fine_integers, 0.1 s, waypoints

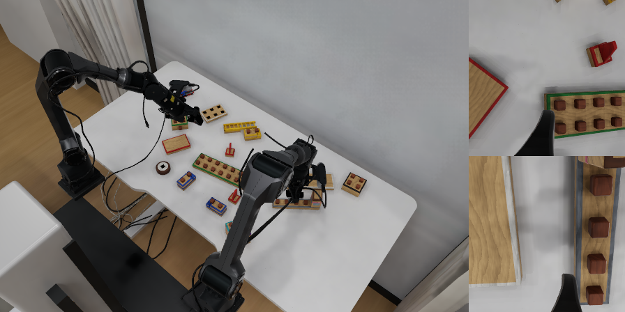R 409 -241 78, -1 2 -100, -80 -60 0, 53. L 350 157 192, 45 -22 -86, 20 -92 34, 77. Camera -242 -561 1182, 46 40 -79, 66 -75 0
40949,-24054,7792,-27984,13967,341,5306,35040,15707,19250,27485,3959,6166,7732

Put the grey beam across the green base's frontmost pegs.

41282,-24276,5584,-28393,13385,-16,5388,35085,15776,19245,27535,4060,6147,7718
